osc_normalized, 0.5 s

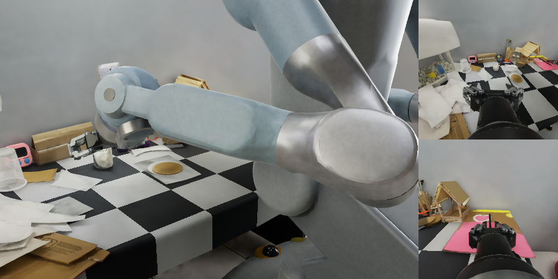R 502 -306 36, 93 3 -38, 3 -100 0, 27. L 295 330 129, 77 -22 -59, -24 -97 5, 104. Camera -520 735 484, 72 -61 -34, -64 -77 1

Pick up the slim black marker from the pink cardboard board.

[0.032, -0.004, -0.044, 0.000, 0.000, 0.000, 0.51, 0.000, 0.000, 0.000, 0.000, 0.000, 0.000, -1.00]
